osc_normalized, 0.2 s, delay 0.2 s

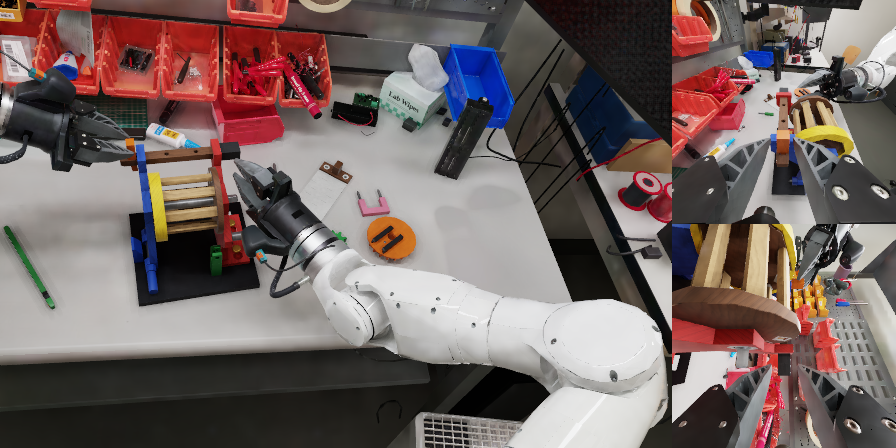R 581 11 178, 73 68 0, 0 0 100, 30. L 574 187 205, 23 -83 -50, -96 -29 3, 26. Camera -15 -8 858, 60 -15 -79, 0 -98 18

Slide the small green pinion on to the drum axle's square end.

[-0.039, -0.067, -0.022, -0.055, 0.011, 0.003, 0.28, -0.024, 0.073, 0.044, 0.000, 0.000, 0.000, 0.39]
